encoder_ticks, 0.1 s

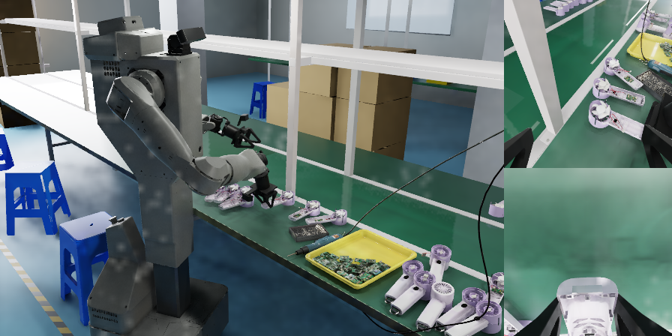R joints -60 -23 98 103 77 52 44, 408 133 58, 12 24 -96, -86 51 2, 41. L joints -55 1 16 -153 12 30 7, 298 283 270, 94 0 -35, 1 -100 3, 89. Camera 973 -1587 879, -33 88 -34, 94 35 0
1362,1783,3161,3222,2929,2642,2550,41,1425,2060,2226,306,2190,2388,2122,89

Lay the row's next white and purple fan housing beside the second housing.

1333,1830,3166,3132,2988,2657,2457,0,1425,2060,2226,306,2190,2388,2122,89
